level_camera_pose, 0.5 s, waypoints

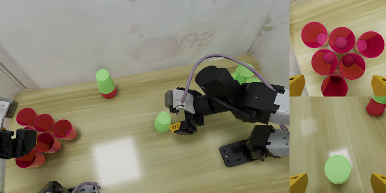R 84 591 189, -72 70 1, 1 0 100, 73. L -338 530 117, 6 90 43, 99 0 -14, 77. Camera 713, 0 92 38, 100 0 0
R521648297428570501501500600073 L415633279506590543599500486077

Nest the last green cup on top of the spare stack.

R516660297429570500501500600074 L415633279506590543599500486078
